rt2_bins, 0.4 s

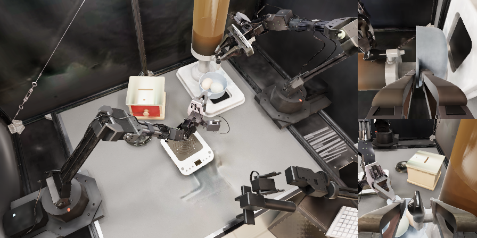R 216 -246 227, 6 90 -43, 100 -6 0, 37. L 148 -153 109, 57 -82 -2, 0 2 -100, 4. Camera -411 264 977, 48 -26 -84, -46 -89 1

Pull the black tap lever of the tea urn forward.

0 127 131 127 128 128 128 79 136 118 127 128 128 128 255
